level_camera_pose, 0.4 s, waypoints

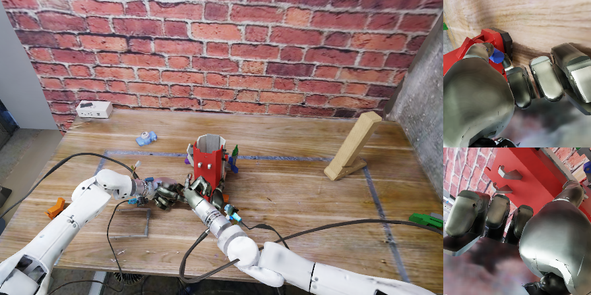R -46 725 544, 18 4 98, 98 1 -18, 89, tips -13 -112 248, -11 -217 249, 12 -136 156, 36 -137 150, 50 -146 133. L -101 839 522, 83 32 -46, 7 76 64, 15, tips -38 158 225, -38 185 224, -16 150 130, 6 152 125, 21 163 111. Camera 880, 0 74 68, 100 0 0
R489681386518504598598501482089t500500500i500500500m500500500r500500500l500500500 L475710380583532454507576564015t500500500i500500500m500500500r500500500l500500500

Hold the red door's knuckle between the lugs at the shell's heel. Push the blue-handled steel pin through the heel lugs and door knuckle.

R489681386519503598598501481096t500501500i500499500 L475710380583532454507576564000
